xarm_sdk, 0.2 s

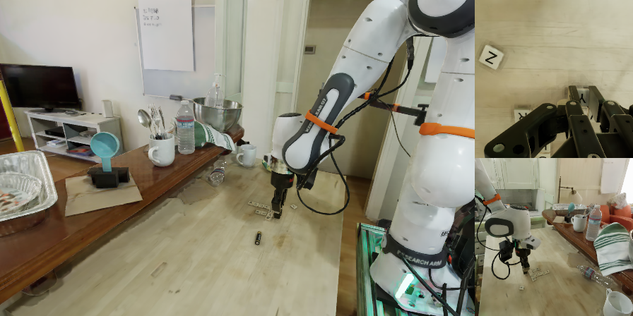R 358 -94 19, 0 0 -100, 0 100 0, 17. Camera 224 637 525, 34 -86 -39, -92 -39 4
arm.set_servo_cartesian([357.8, -93.9, 19.5, 179.8, 0.1, 179.9])
arm.set_gripper_position(165)

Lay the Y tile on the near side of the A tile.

arm.set_servo_cartesian([360.9, -94.4, 14.7, 179.7, -0.1, 179.7])
arm.set_gripper_position(4)
